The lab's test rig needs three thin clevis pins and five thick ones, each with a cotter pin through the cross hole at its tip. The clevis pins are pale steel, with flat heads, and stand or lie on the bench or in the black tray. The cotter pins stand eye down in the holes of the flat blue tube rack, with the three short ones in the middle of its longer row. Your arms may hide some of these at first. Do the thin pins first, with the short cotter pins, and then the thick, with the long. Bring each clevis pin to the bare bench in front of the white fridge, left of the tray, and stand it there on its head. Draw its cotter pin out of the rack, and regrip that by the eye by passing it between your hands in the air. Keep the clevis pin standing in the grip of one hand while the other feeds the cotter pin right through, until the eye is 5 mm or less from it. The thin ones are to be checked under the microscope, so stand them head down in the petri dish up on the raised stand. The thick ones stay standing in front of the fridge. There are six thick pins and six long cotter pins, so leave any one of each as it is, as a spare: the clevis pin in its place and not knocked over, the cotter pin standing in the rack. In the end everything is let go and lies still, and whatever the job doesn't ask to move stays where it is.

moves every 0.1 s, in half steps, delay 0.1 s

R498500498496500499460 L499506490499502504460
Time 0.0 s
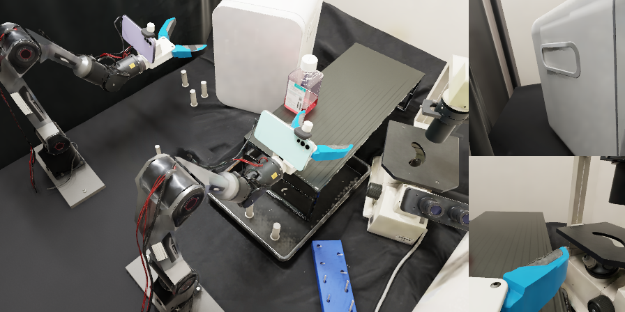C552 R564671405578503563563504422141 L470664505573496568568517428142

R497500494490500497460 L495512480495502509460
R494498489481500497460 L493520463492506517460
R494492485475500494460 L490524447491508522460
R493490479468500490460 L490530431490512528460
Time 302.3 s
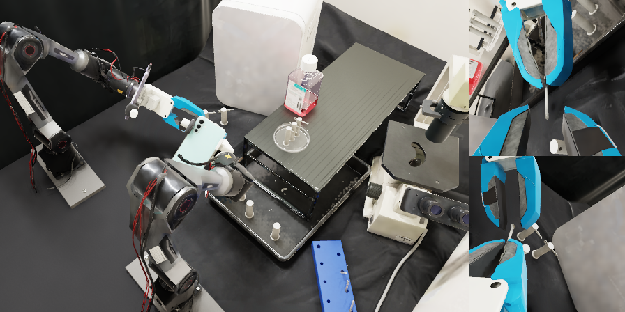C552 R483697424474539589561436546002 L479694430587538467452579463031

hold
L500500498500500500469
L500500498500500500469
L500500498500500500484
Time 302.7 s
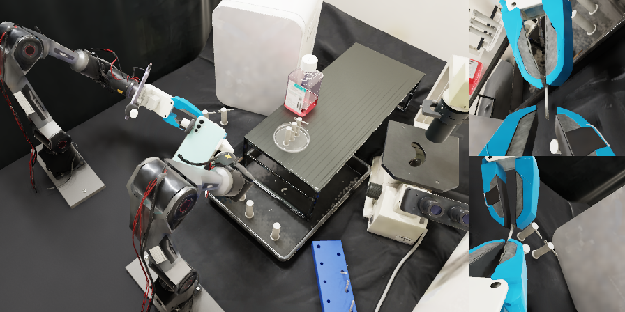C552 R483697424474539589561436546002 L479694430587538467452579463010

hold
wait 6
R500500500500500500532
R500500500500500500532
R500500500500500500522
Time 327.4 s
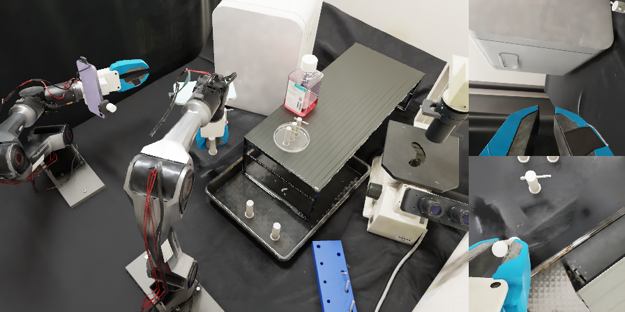C552 R483699415498594533600500507017 L438671468580517558495597478013

R473502579502512500490
R479500568502510500490
R480504570502510500490
R478508572502512500490
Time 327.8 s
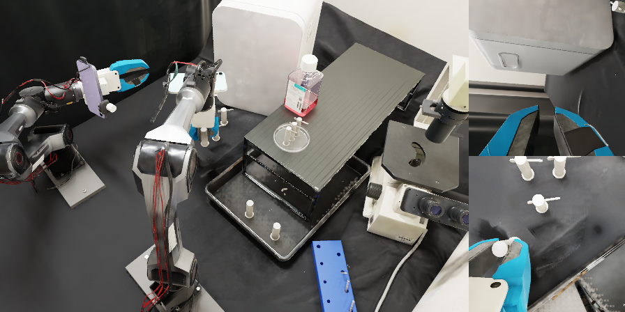C552 R477703426498595531600501502017 L438671468580517558495597478013

R486502557504510497490
R484504555504510497490
R482506559506510497490
R481508567506510497490
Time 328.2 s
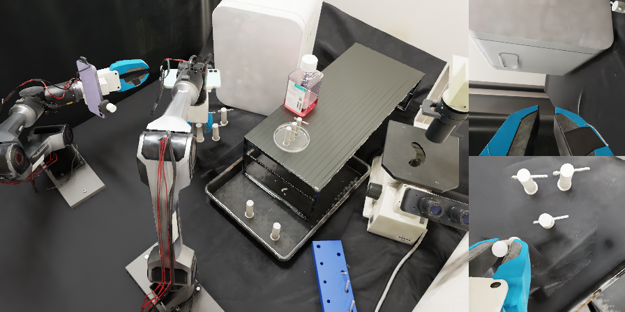C552 R473707434500596529600501497017 L438671468580517558495597478013

R479510568508510499490
R491498550508508499490
R494496545508508499490
R495494547510508497490
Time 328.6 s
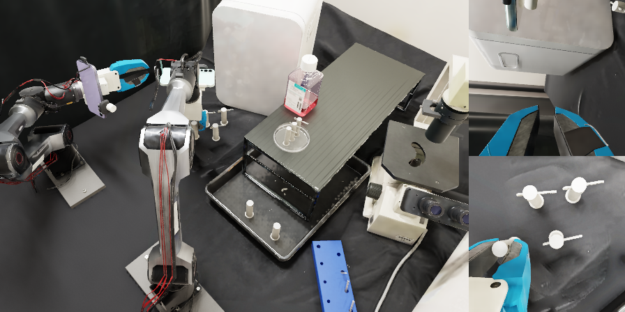C552 R469713440501596528600501494017 L438671468580517558495597478013

R498490543510506497490
R499492536510504497490
R499492535510504499490
R501492534510504499490
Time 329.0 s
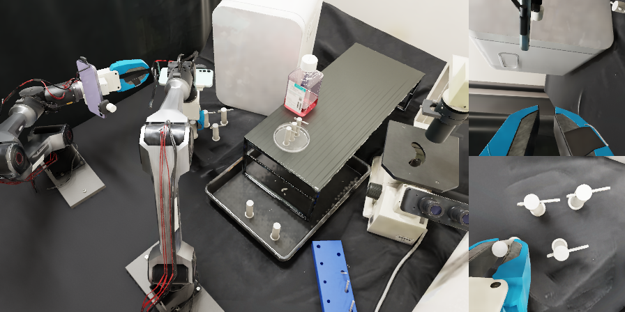C552 R467716443502596528600501491017 L438671468580517558495597478013

R503486532510504499490
R504484530510502499490
R504484528510502499490
R504488528510502497490
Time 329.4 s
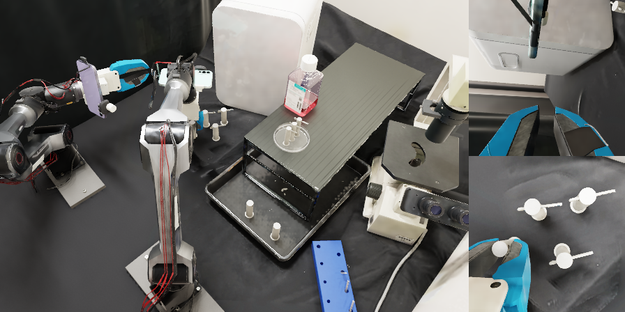C552 R467717445502596529599501490017 L438671468580517558495597478013

R503492524508502497490
R503496522508502497490
R505496518506502499490
R506496513
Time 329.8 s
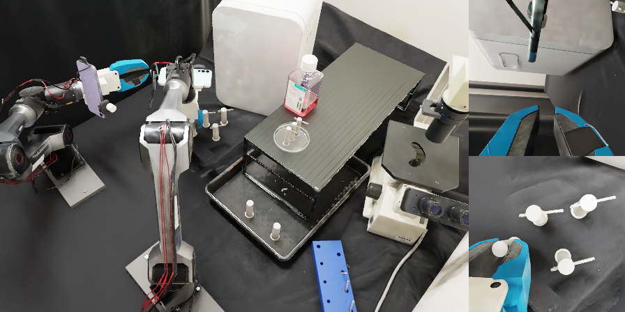C552 R466717448502595532599501489017 L438671468580517558495597478013

R507496509
R505496509
R505496509
R505496507
R505496505
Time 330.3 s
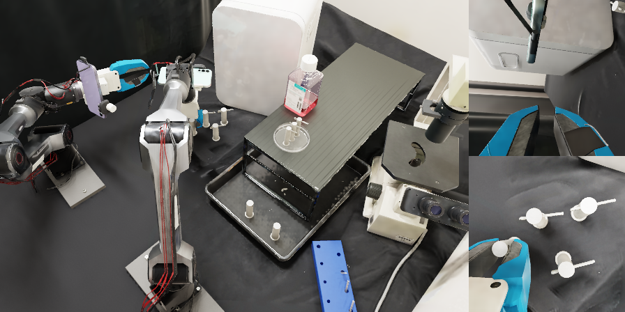C552 R466717448502595532599501489017 L438671468580517558495597478013

R503496506
R503496504
R502496502
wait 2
R500498500500500498514
R500498500500500498514
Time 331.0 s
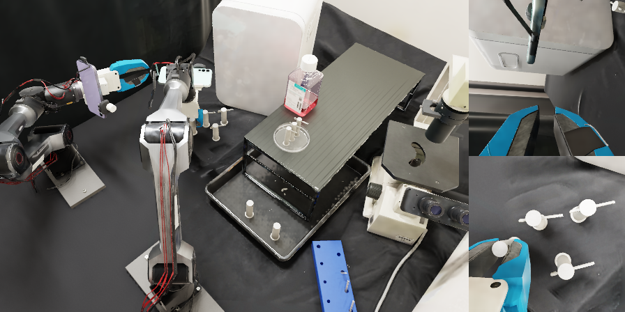C552 R467717449503595532599501489019 L438671468580517558495597478013

R500498500500500500511
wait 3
R497488492
R498476488
R497452482
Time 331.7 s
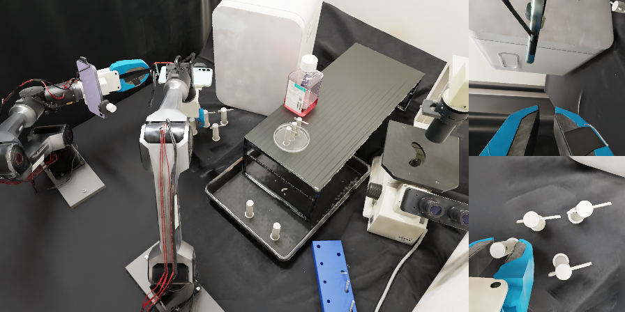C552 R467717448504595532599500489030 L438671468580517558495597478013

R497428478
R511420454495492497500
R526424431492484489500
R536448416490478485500
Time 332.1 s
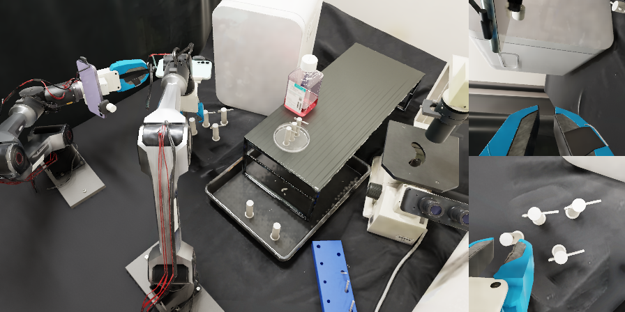C552 R468705444504595532600498492030 L438671468580517558495597478013

R544470411488476484500
R552488410485476482500
R553496407485476482500
R554496409485476482500
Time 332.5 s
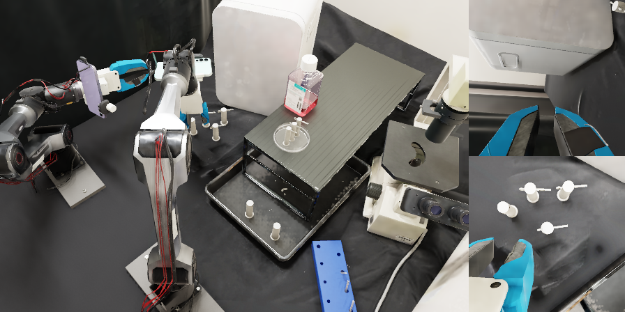C552 R475700431508596528599490505030 L438671468580517558495597478013

R554496409487476482500
R556496411485474482500
R556498411485474482500
R556500413485474482500
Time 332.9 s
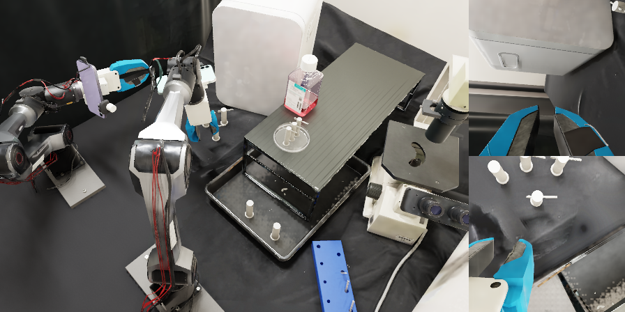C552 R483698418512596524596483520030 L438671468580517558495597478013

R558502411485474482500
R558504411483474482500
R558504413483474480500
R558506413483474480500
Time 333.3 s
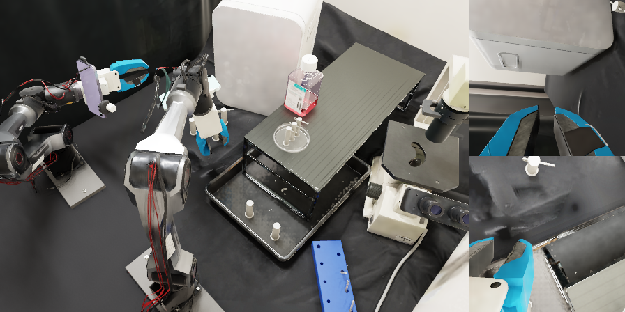C552 R491698406518596521591476534030 L438671468580517558495597478013

R558506413481474481500
R558506415481474483500
R560506414481474483500
R560508412479474483500
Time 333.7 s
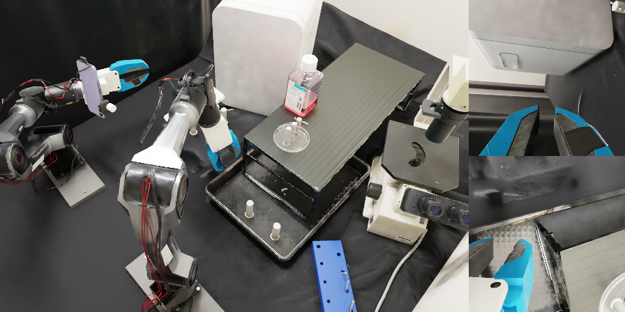C552 R500698394524596516582471548030 L438671468580517558495597478013

R560508414479474483500
R560508414477474483500
R560508414476476485500
R561508416476476485500
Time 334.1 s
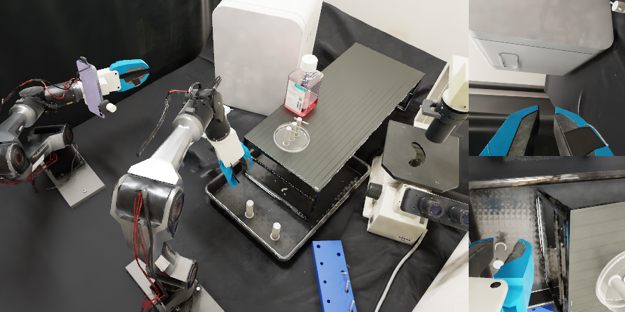C552 R510698382530595511572470562030 L438671468580517558495597478013

R560508414474478486500
R560508412472478488500
R560508414472478488500
R560508412470478490500
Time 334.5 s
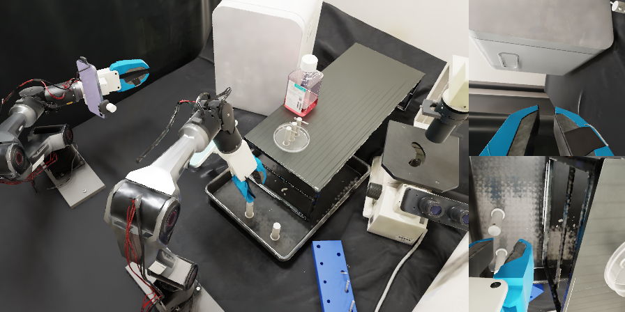C552 R520699371535593504563473573030 L438671468580517558495597478013

R558508413470480490500
R558506415471480492500
R559504417471480492500
R561504418471480494500
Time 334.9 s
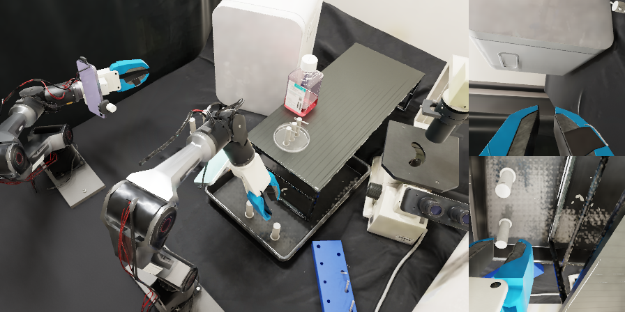C552 R529699358539592494554482582030 L438671468580517558495597478013

R561504418471480494500
R561502418471480496500
R559504419469480498500
R557504419469480498500
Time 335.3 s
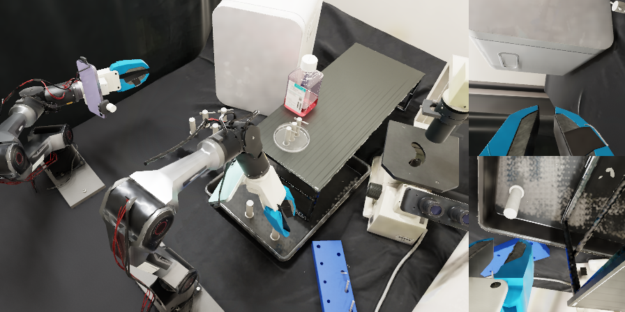C552 R539698347543589486545492589030 L438671468580517558495597478013

R557506419468480501500
R557504419468480501500
R557504419468478501500
R557502421470476500500
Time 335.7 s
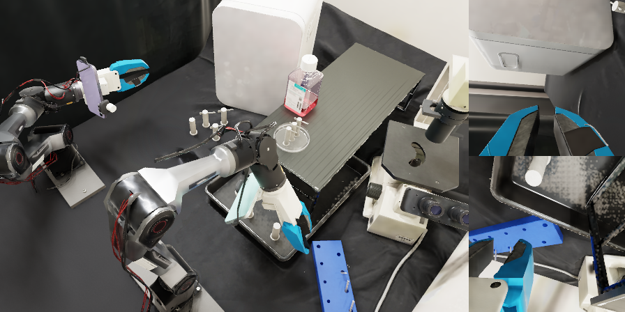C552 R548698337545587478538504592030 L438671468580517558495597478013

R557502421470476500500
R558502423470476502500
R558506423470476502500
R554510427472476502500
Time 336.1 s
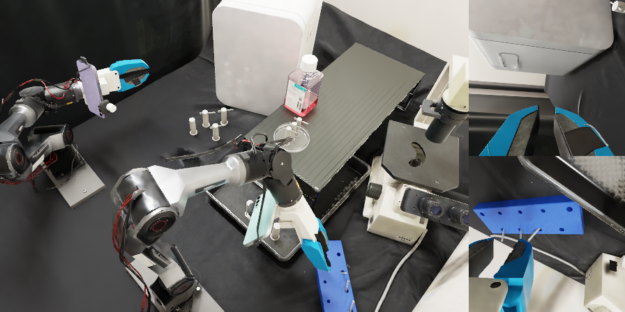C552 R559698324548583471526518595030 L438671468580517558495597478013

R547510437474478504500
R528510459482484503500
R521516467484488504500
R518520469488490504500
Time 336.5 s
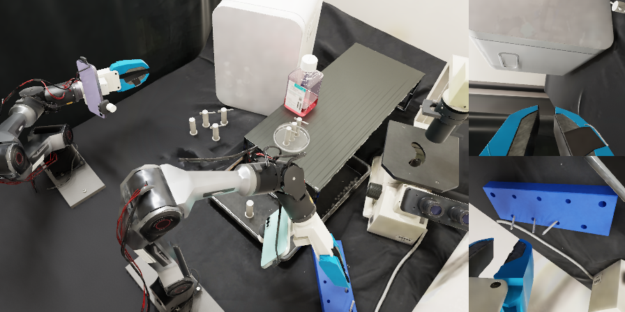C552 R565698317551580468517527595030 L438671468580517558495597478013

R517524467488492504500
R514522472488492504500
R511518478490494503500
R507518481492494503500
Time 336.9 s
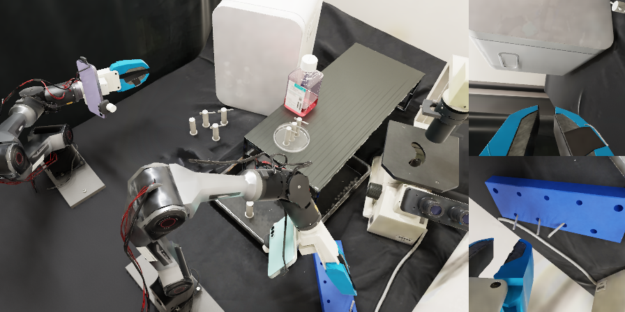C552 R568701314551579467514531594030 L438671468580517558495597478013

R504520483494496503500
R502522484494496503500
R502524486494496503500
R502522486494498503500
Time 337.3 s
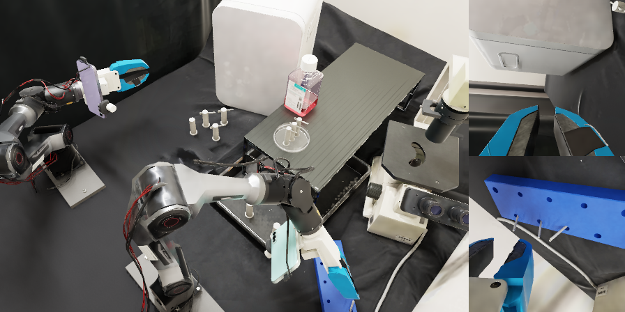C552 R569703312552579466512532594030 L438671468580517558495597478013

R500516488
R499510490
R497508490
R497508490
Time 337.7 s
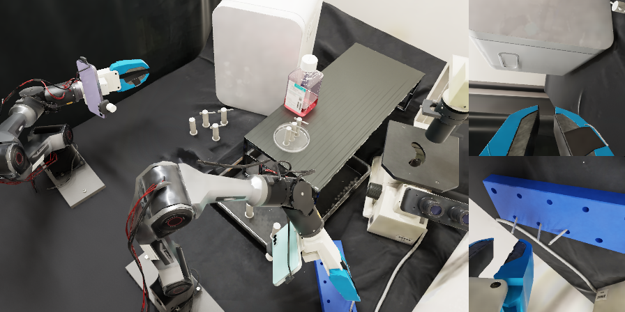C552 R570704312552579466511533594030 L438671468580517558495597478013

R497506492
R497504496
hold
hold
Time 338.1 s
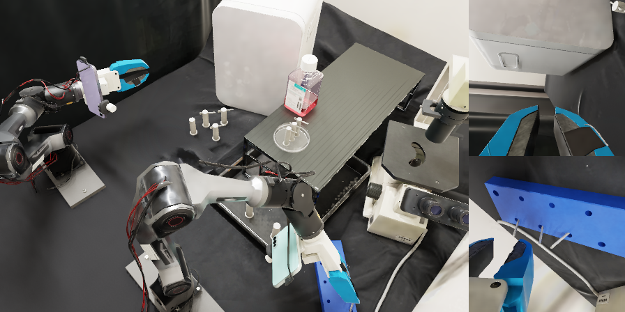C552 R570705311551579465511534593030 L438671468580517558495597478013

hold
R501508496506500499485
R501516490510500499485
R506526487512498498492
R508526489514498498500
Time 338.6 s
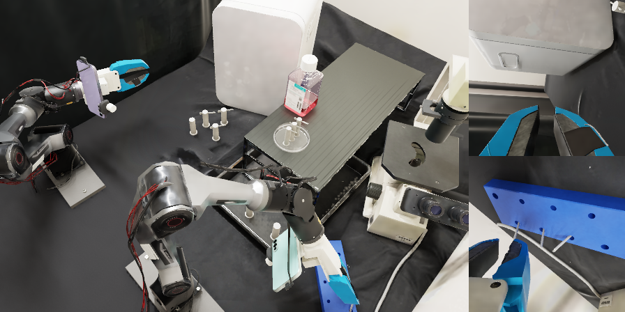C552 R570708309551580467512531594016 L438671468580517558495597478013

R509522493512498498500
R509520495510498499500
R506514499506498501500
R506512501
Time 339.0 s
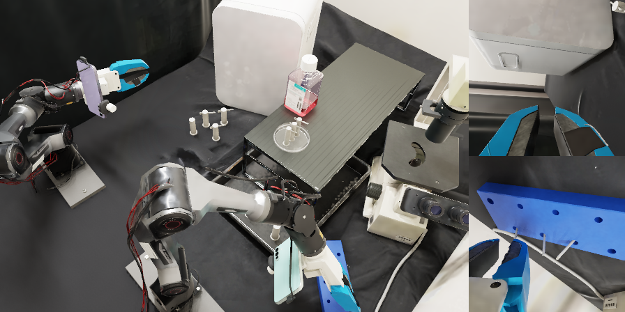C552 R571711307552581472512526596016 L438671468580517558495597478013

R506512501
R508512501
R512512500
R512510498
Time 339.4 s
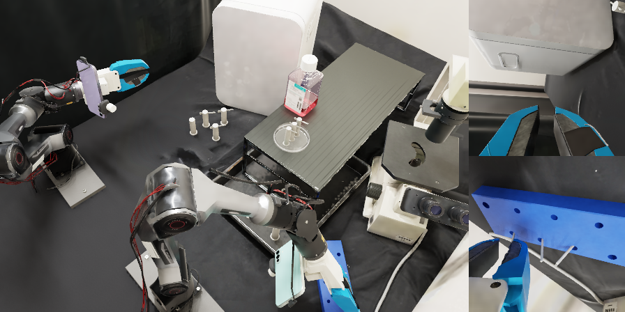C552 R572713306551582473511526596016 L438671468580517558495597478013

R508504499
R506498501
R504498501
R504498501
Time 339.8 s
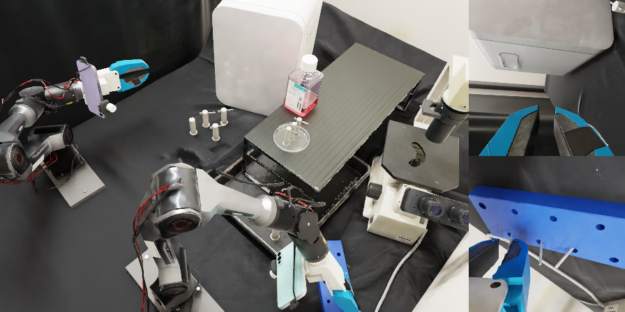C552 R572714306551581473511525596016 L438671468580517558495597478013

R502498502
R502496502
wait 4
R504496501500500498484
R506496501500500498484
R506496501
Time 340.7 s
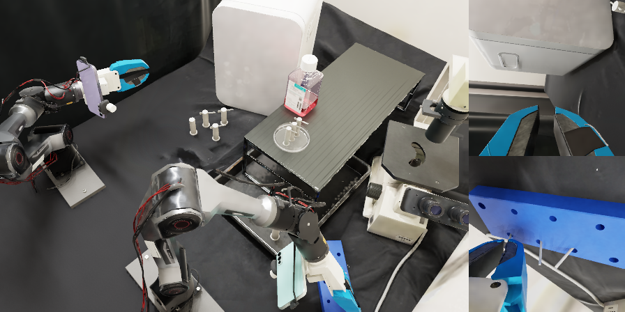C552 R573714306551581473511525596002 L438671468580517558495597478013

R504496499
R504496501
R504496501
R506488499
R506482501
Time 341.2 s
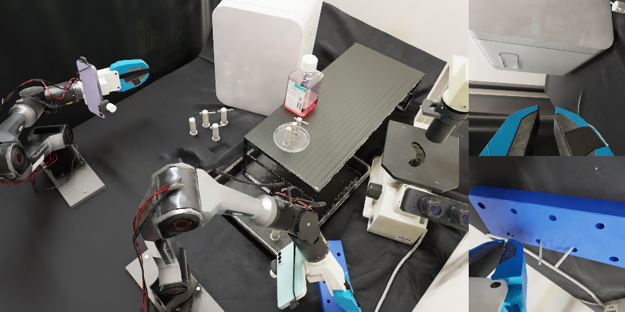C552 R573714306551581473512525596002 L438671468580517558495597478013

R504476499
R502470500
R500462498
R500454498
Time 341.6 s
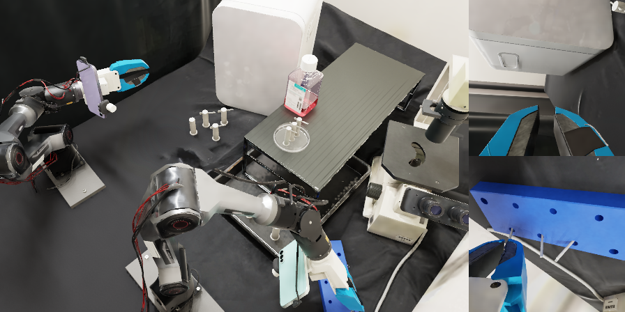C552 R574711307552581473511525596002 L438671468580517558495597478013

R500450500
R498448498
R493454497
R492458497
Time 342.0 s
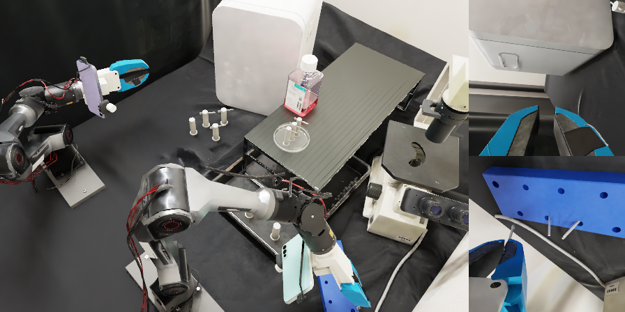C552 R575703307553580473511525596002 L438671468580517558495597478013

R492474499
R494486499
R494496499
R494498499
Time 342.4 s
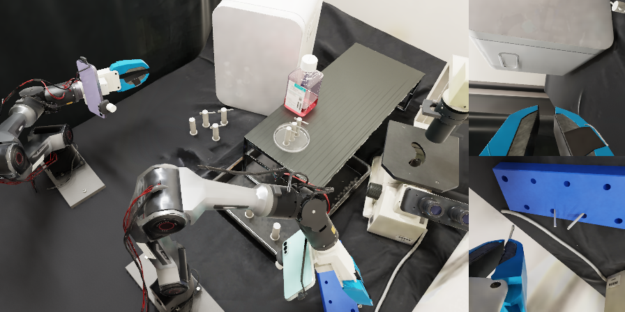C552 R575700306552581473511526596002 L438671468580517558495597478013

R494496499
R494496499
R496498499
hold
hold
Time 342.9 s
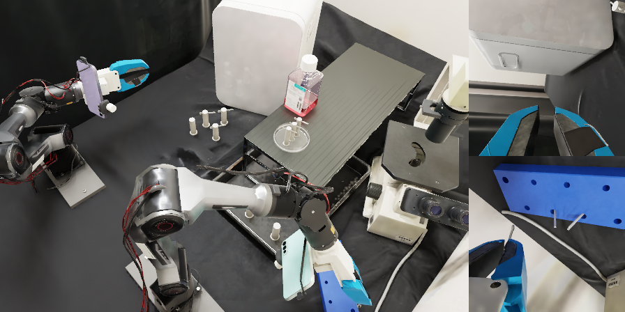C552 R574700306552581473511525596002 L438671468580517558495597478013

hold
hold
R492500511504502499498 L507504493498504502517
R483500525510504497498 L514508484496508503517
R470502545518506495498 L524512472492514503508
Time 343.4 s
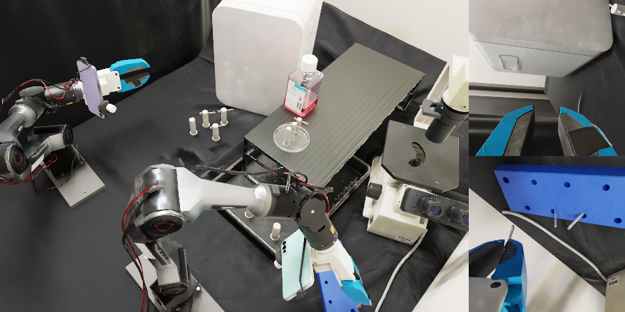C552 R574698307553581473512524596002 L440671466581517555495597478029

R458508561523508495498 L528516470489518506500
R448510572527508494498 L532520467487520506500
R444510577529510494498 L532520467485522506500
R451508568527508494498 L528518472487520506500
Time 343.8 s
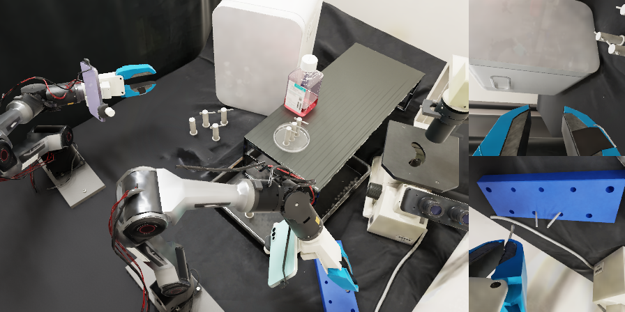C552 R566698317555581482517511598002 L445674459587522544490596473030

R452508570530508496498 L528516472485520506500
R450508572530506496498 L533514463485524506500
R448506576532506495498 L535514461483526507500
R449506578534506495498 L535514461483526507500
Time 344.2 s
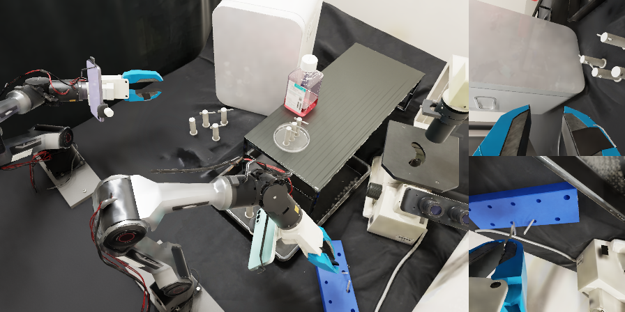C552 R558698327557582492521495598002 L451677454591528530483593466030

R449504580534504495498 L537514460484526504500
R449504580534502497498 L536512458484526504500
R447504580534502497498 L536512458485526506500
R447504580534500499498 L537510460485526506500
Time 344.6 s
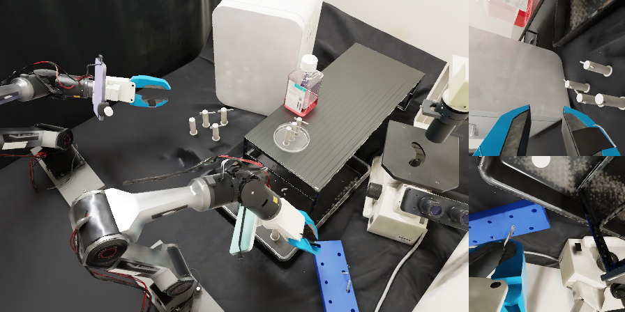C552 R550697339559580505522477595002 L457679447594532514475589461030

R447504578534500499498 L535514461485526506500
R447502578535500501498 L534516459485526506500
R447502580535498503498 L536514456485528506500
R447502578533498503498 L536514456485528506500
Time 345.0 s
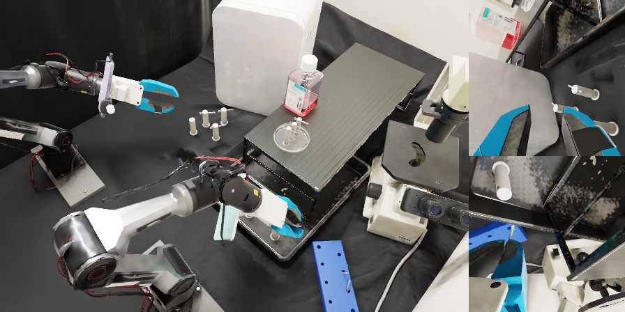C552 R541697351560578520522460589002 L463681440593536498467584458030

R447500578533496505498 L534512459485526506500
R445500579533496507498 L532514459487524506500
R446500576533496507498 L531512461486524504500
R443500579534494509498 L527512464488522504500
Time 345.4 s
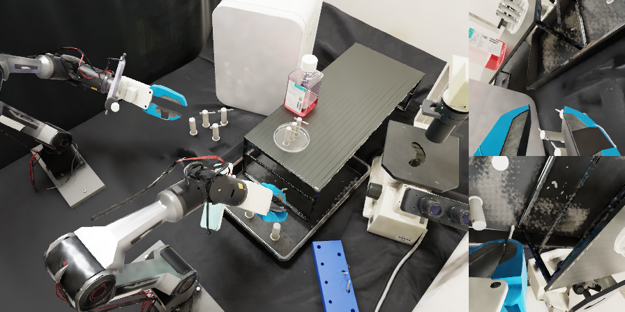C552 R532696363557575534522446581002 L468684433591538482458579456030

R443500579532494512498 L524510468490520503500
R442498577532494512498 L522508471492518503500
R440496577532494514498 L518506473494516503500
R440496577530494514498 L515506478494514503500
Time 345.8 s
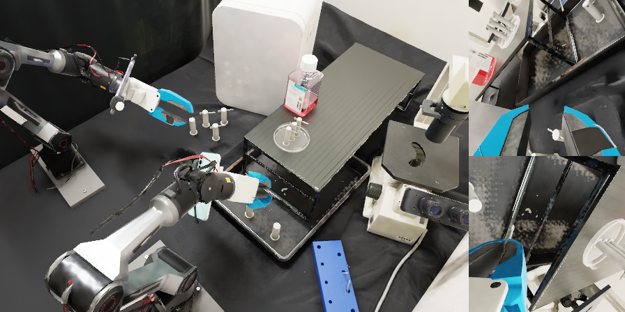C552 R523696375551571549524434571002 L472686429588538472453576456030

R442494575530492512498 L513506480494512503500
R440494575530492514498 L508504487496508501500
R440494575530490514498 L505502491
R442494571528490512498 L501502494
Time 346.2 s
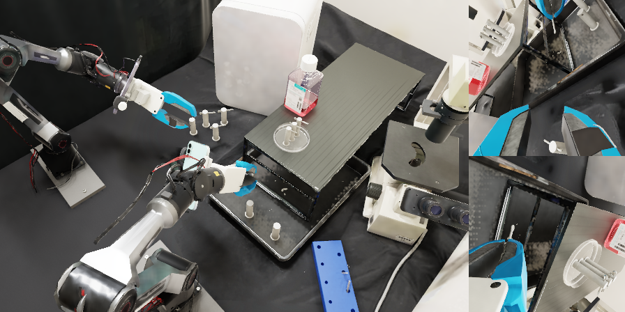C552 R514694387545565562527424560002 L474687427587538467451575456030

R439494569528488514498 L501500496
R437496570530486514498
R446498558526486512498
R444496557528484514498
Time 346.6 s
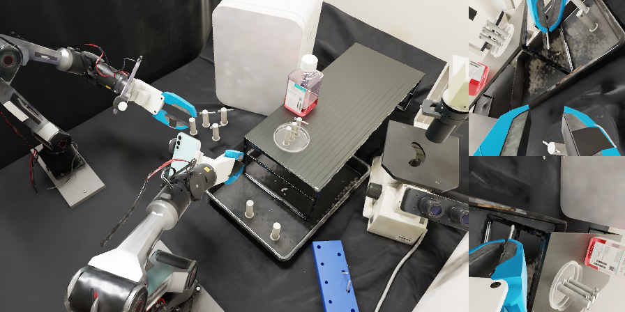C552 R506692397537556574529417547002 L474687426586538467450575456030

R437494556532480514498
R438490549533476515498
R443488541533474515498
R446488534528472524498
